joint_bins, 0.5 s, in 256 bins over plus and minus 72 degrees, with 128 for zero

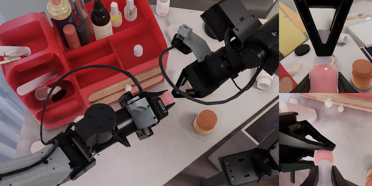R joints 27 68 63 -65 -34 8, 174 -115 196, 0 63 -78, 42 -70 -57, 16. L joints -63 88 31 46 7 15, 173 -86 161, 32 -93 -18, -93 -28 -23, 28. Camera -39 24 829, 34 -8 -94, -23 -97 0

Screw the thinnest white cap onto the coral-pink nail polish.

128 129 129 127 129 127 0 128 128 128 128 128 128 1
